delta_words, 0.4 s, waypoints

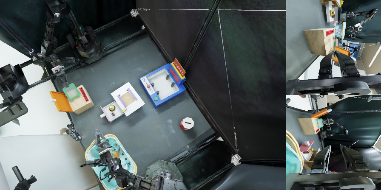R -216 956 112, -51 0 86, 1 -100 0, 29. L -436 1061 387, 53 34 -78, 18 -94 -29, 5. Camera 1193, 0 95 30, 100 0 0

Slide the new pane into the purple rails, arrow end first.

R left 39 down 6 near 5 tipaway 0 open 1 L right 25 up 33 near 37 tipnear 4 cw 1 tipright 2 close 5
